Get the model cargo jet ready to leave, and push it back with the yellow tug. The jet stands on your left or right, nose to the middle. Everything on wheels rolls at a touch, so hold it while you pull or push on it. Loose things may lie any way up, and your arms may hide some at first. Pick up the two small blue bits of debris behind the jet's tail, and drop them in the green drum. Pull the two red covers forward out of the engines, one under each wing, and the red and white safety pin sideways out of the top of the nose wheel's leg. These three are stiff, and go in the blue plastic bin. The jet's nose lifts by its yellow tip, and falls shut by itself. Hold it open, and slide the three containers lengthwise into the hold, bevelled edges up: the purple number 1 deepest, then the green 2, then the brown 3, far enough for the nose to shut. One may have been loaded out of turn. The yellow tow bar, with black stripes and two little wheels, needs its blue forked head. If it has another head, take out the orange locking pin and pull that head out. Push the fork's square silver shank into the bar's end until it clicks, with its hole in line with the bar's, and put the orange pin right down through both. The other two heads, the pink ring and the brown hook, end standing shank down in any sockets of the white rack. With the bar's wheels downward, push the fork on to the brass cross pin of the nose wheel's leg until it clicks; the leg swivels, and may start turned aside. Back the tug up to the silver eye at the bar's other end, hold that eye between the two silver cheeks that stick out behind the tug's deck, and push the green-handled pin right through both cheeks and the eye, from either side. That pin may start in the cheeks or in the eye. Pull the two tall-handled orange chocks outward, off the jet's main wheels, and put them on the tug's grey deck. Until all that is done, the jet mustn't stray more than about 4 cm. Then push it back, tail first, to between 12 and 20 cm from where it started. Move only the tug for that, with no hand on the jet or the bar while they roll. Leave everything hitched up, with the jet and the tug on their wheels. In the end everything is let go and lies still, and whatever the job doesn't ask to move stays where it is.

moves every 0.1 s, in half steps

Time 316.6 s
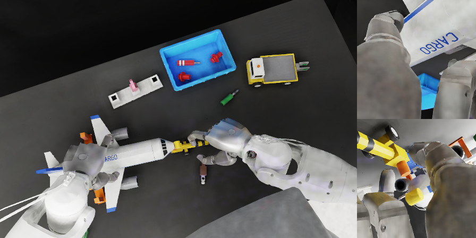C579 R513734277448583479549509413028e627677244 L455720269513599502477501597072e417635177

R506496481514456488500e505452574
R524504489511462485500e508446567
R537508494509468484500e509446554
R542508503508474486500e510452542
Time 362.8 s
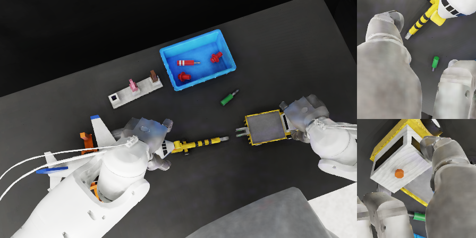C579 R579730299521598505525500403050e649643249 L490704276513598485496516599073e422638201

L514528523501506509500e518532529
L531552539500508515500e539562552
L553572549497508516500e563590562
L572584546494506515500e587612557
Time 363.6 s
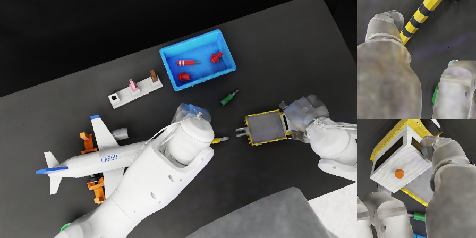C579 R579730299521598505525500403050e649643249 L514734288494596474494526596073e454673215

L544540480488496502500e557540494
L517514492e523514497
L503502499
hold
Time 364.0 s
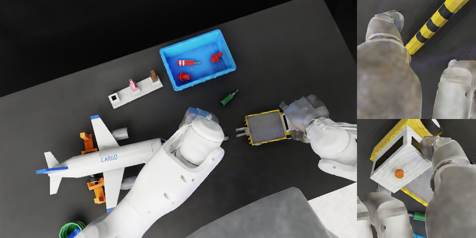C579 R579730299521598505525500403050e649643249 L517738287494595471492529595073e460677215

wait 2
L501504498498500499495
L503508497497500501495
L504508495497500501492
L504508495498500499492
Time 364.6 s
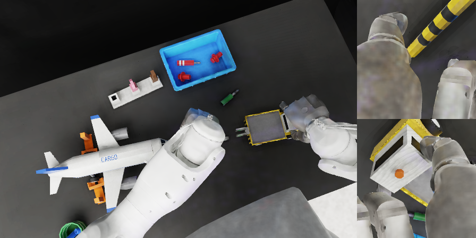C579 R579730299521598505525500403050e649643249 L518739286494595469492530595065e461678215

L502512494498500499492
L502516494500500500492
L502518494500500500492
L501520494500500500492
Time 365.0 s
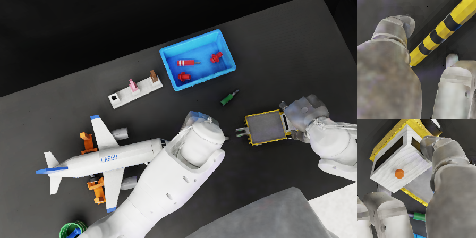C579 R579730299521598505525500403050e649643249 L518742285494595469492531595050e461678214

L500516496500500500492
L499508497500500500492
L499504497500500500492
L499504497498500499492
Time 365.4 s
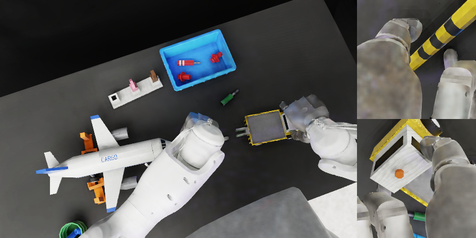C579 R579730299521598505525500403050e649643249 L518744284495595469492531595035e461678214

L501502498498500499492
L500500500500500500492
L500500500500500500492
L500500500500500500492
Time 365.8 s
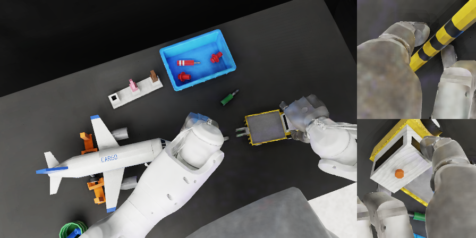C579 R579730299521598505525500403050e649643249 L518744284495595468492531595020e461678214

L500500500500500500492
L500500500500500500493
L500500500500500500495
L500500500500500500495
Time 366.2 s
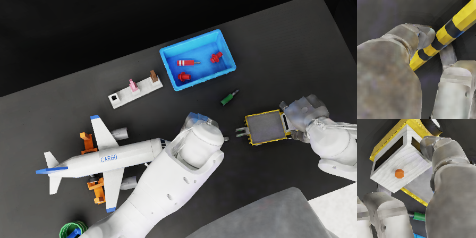C579 R579730299521598505525500403050e649643249 L518744284495595468492531595012e461678214

L500500500500500500495
L500500500500500500495
L500492500502498494506
L500484500503498488500
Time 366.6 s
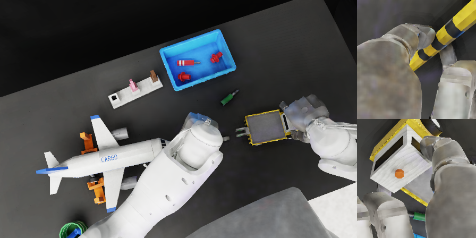C579 R579730299521598505525500403050e649643249 L518743284498595469493530595012e460678213

L497478501503500484500
L497474501504500480500
L497484501504498486500
L497486501503498488500
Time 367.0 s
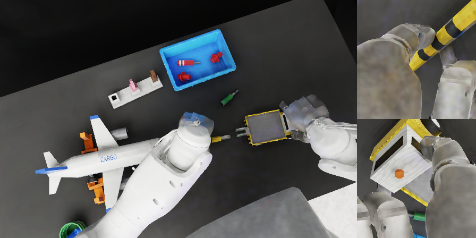C579 R579730299521598505525500403050e649643249 L518738284510595472496529596012e456678210

L499478502505500483500
L497482501504500486500
L497490501501498492500
L500494500
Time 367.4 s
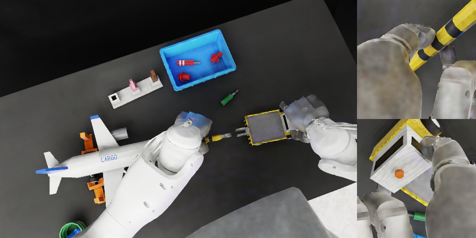C579 R579730299521598505525500403050e649643249 L518735285518595474498527596012e453677208

hold
hold
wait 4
R494506499
R488512497500498500490
